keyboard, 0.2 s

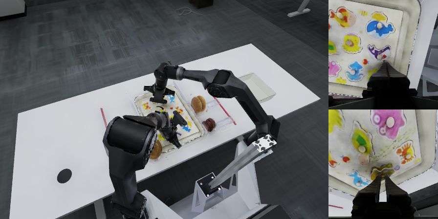R -32 711 580, -8 97 22, -98 -12 13, 10. L 35 723 343, 22 96 15, 56 0 -83, 0. Camera 748, 0 82 57, 100 0 0

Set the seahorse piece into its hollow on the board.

R> d1 f6 s1 x10
